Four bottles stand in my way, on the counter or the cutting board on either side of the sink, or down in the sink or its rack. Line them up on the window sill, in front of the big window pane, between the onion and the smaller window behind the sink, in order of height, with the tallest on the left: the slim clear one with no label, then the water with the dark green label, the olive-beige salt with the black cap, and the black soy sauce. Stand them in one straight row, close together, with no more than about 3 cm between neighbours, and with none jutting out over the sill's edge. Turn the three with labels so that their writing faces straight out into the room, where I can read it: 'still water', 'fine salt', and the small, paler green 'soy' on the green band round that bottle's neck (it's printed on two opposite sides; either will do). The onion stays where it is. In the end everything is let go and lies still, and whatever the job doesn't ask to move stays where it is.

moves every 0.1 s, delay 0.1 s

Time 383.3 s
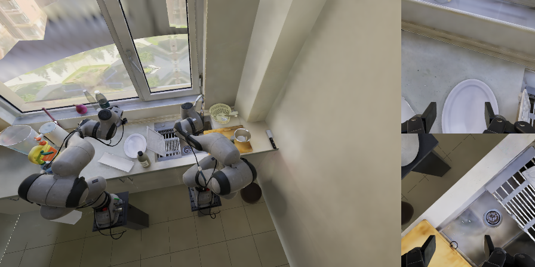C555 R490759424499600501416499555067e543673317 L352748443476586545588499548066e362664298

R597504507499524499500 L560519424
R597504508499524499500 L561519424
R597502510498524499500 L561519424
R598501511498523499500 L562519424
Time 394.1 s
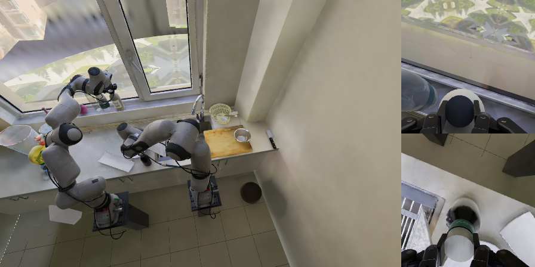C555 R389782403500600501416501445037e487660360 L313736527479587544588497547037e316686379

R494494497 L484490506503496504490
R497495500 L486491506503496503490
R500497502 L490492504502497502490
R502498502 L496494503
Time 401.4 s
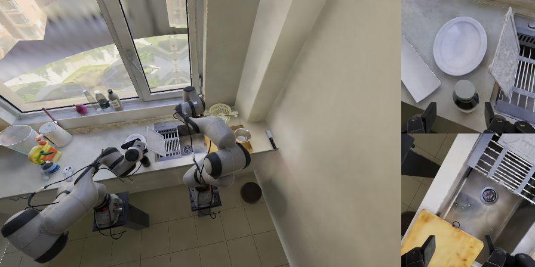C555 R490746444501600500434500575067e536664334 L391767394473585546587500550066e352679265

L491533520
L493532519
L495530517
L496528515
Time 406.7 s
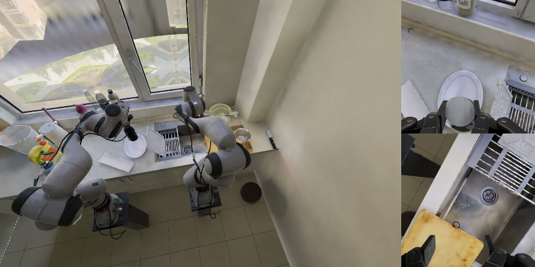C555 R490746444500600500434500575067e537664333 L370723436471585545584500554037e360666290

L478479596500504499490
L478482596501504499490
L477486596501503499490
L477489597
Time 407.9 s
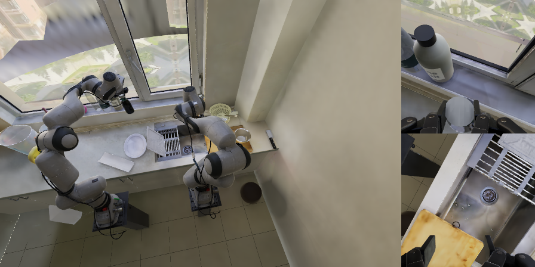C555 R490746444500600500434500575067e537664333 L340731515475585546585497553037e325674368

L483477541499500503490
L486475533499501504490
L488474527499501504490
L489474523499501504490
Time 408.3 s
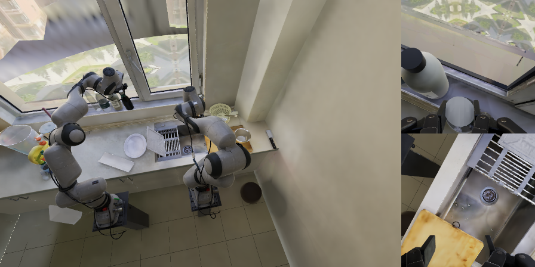C555 R490746444500600500434500575067e537664333 L336733525475586545584496554037e324684379

L489476521500501504490
L489477519500502504490
L490482516500502504490
L491485514500502504490
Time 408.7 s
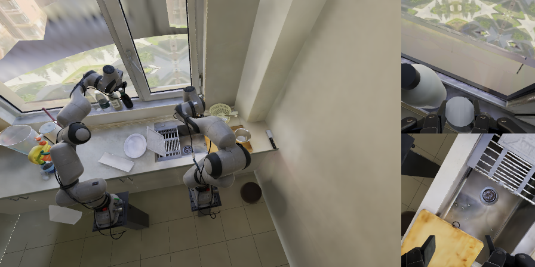C555 R490746444500600500434500575067e537664333 L333734531475586545584496554037e326691385

L494488508500502504490
L497489504500502505490
L498487501500502505490
L499488500500502505490
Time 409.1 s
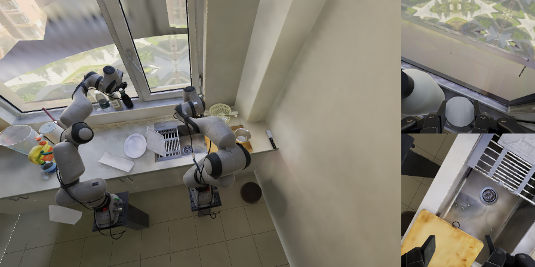C555 R490746444500600500434500575067e537664333 L332737534476586545584496554037e326694387

L499489500500502505490
L498491500500502505490
L498491500500502504490
L498491500500502504490
L498491500500501504490
L498491500500501504490
L498491500500501504490
L498491500500501504490
L498491499500501504490
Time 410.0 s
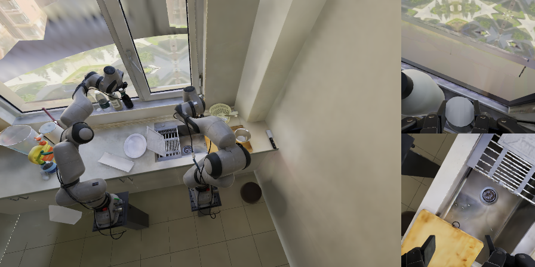C555 R490746444500600500434500575067e537664333 L332737534475586545584497554037e327694387

L498491499500502503490
L498491498
L497491498
L498491498
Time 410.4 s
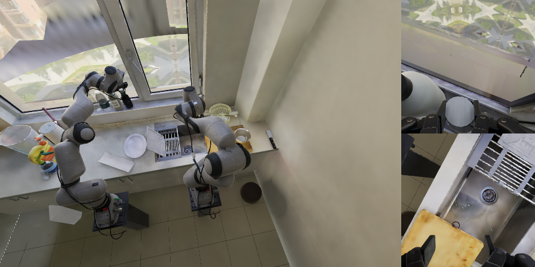C555 R490746444500600500434500575067e537664333 L331737534473585545585499552037e327694387

L500491498
L501492498
L502493498
L502497498
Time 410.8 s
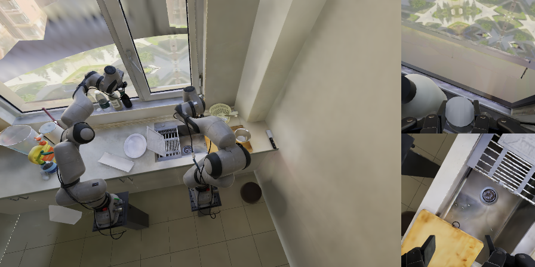C555 R490746444500600500434500575067e537664333 L331735534473585546585500552037e327694387

L502500498
L502502498
L502503498
L502503498
L502503498
L502503498
L501502498
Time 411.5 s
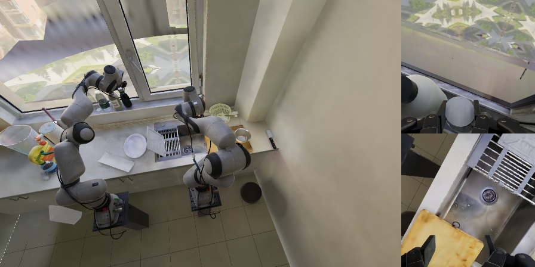C555 R490746444500600500434500575067e537664333 L331734534473585546585499552037e328693387

L501501499
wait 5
L499503500
L499506500
L499507500
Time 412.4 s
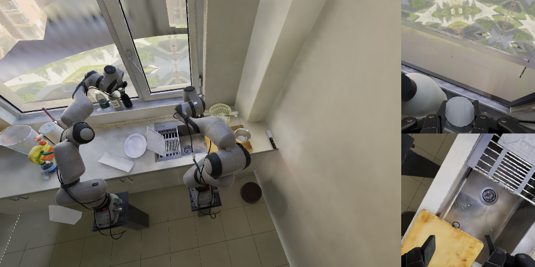C555 R490746444500600500434500575067e537664333 L332735534473585545585499552037e328693387

L499507500
L500505501
L500503502
L501501502
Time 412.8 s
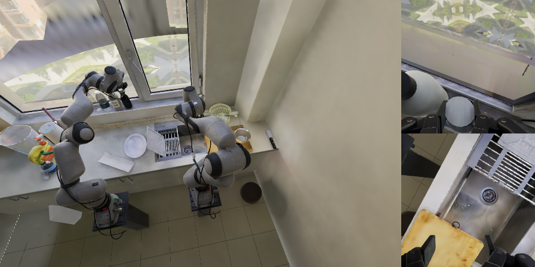C555 R490746444500600500434500575067e537664333 L331737533473586544585500552037e327693387

L501500503
L501500503502499500529
L501500503502499500529
L501500503502499500529
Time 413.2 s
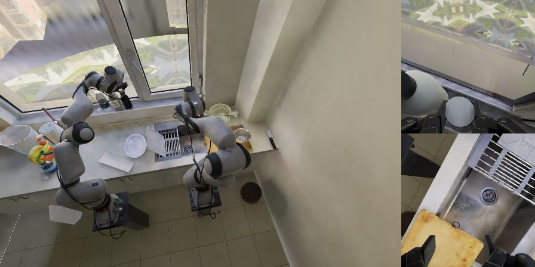C555 R490746444500600500434500575067e537664333 L331737533473585544585500552041e327693387

L500502502501499500520
L500505501500499500511
L499507501
L499506501
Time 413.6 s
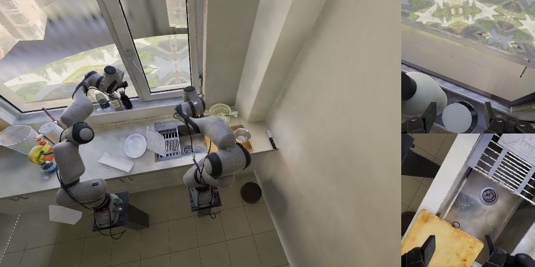C555 R490746444500600500434500575067e537664333 L332736533473585545585499552066e327693386

L499505501
L498503502
L499502502
L499501502
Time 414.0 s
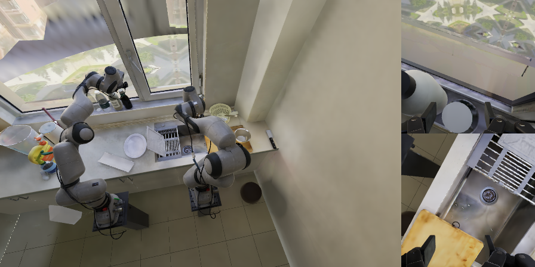C555 R490746444500600500434500575067e537664333 L331737533473585545585500553066e327693386

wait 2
L502494498
L504488495
L508475488
L511464480
L509461464501502501500
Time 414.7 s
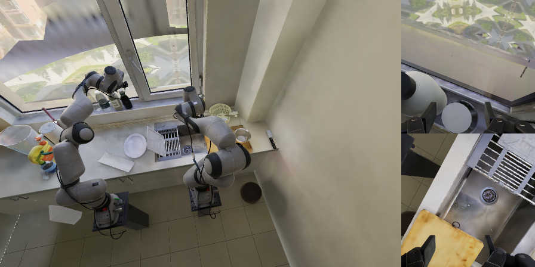C555 R490746444500600500434500575067e537664333 L333733533473584547585499552066e327690384

L504464449501502502500
L493477434502504503500
L483489424502504504500
L474504414503505505500
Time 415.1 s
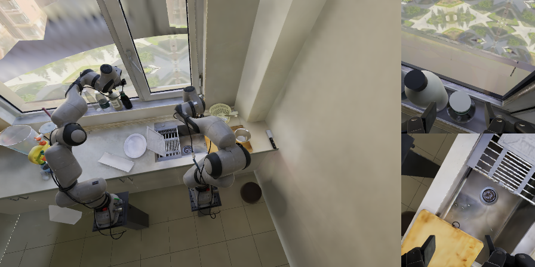C555 R490746444500600500434500575067e537664333 L334722526475582552587496548066e325680375

L470516406503505507500
L467529397502506508500
L466544388501506510500
L464553385500505510500
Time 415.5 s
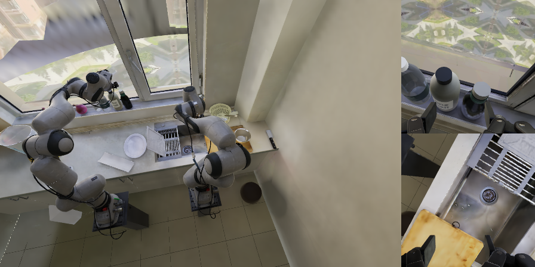C555 R490746444500600500434500575067e537664333 L328715510479574564591491540066e327664351

L461558384500504511500
L464552399499502509500
L471533419501501507500
L486510449502501505500
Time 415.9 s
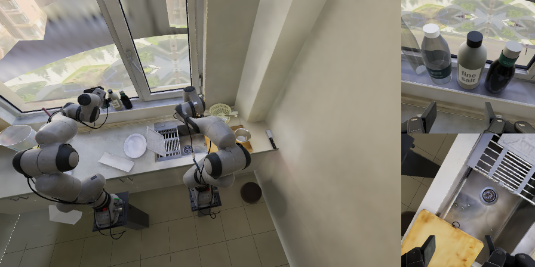C555 R490746444500600500434500575067e537664333 L316730481478571566594497535066e344657329

L497498472502501504500
L504494486501501503500
L506495493
L506496496
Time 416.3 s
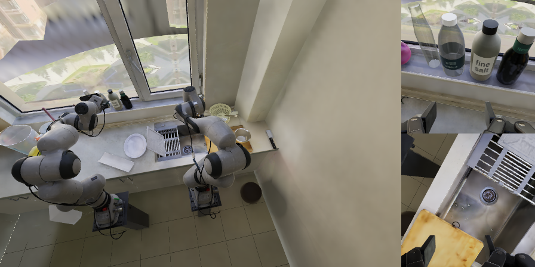C555 R490746444500600500434500575067e537664333 L314730475475569568594499535066e348657322

L506497497
L506498497
L504498497
L502499498
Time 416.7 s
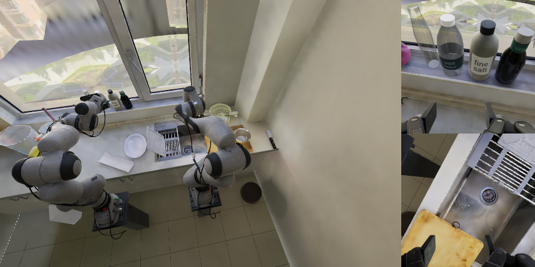C555 R490746444500600500434500575067e537664333 L316730475476569568594499534066e349658321

hold
hold
hold
hold
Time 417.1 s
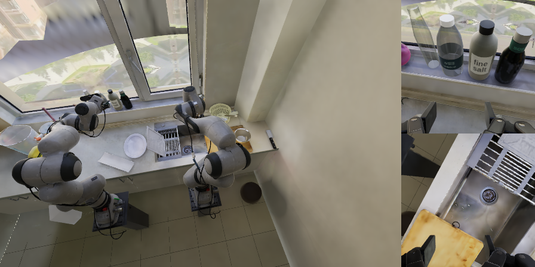C555 R490746444500600500434500575067e537664333 L316729474476569568594500534066e350658320

hold
hold
hold
hold
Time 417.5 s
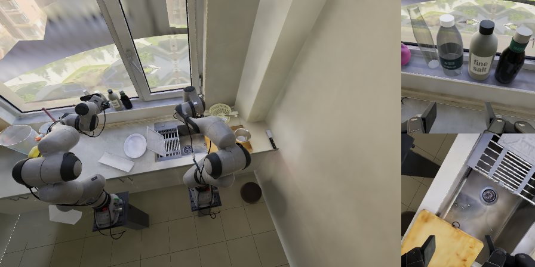C555 R490746444500600500434500575067e537664333 L316729474476569568594500534066e350658320

hold
hold
hold
hold
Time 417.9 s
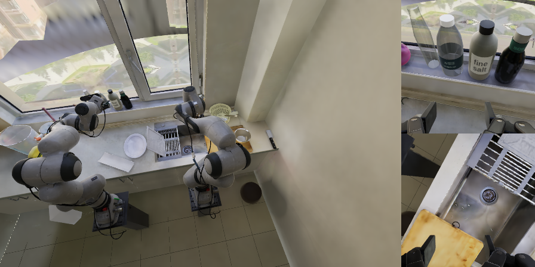C555 R490746444500600500434500575067e537664333 L316729474476569568594500534066e350658320

hold
hold
hold
hold
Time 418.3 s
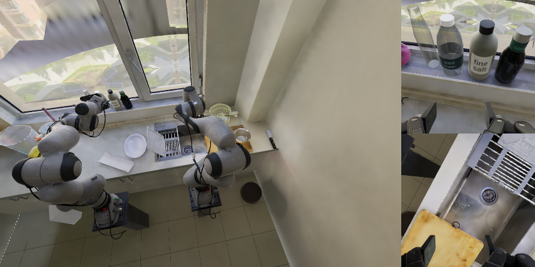C555 R490746444500600500434500575067e537664333 L316729474476569568594500534066e350658320

done
